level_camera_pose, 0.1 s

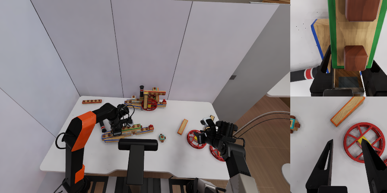R 326 626 329, -16 71 69, 97 -1 23, 39. L -146 743 381, 5 100 4, 23 2 -97, 31. Camera 808, 3 72 70, 100 -4 0
R581657332484571569597499523039 L464686345505600504523502403031

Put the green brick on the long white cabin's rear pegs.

L463687344504600502522501403046
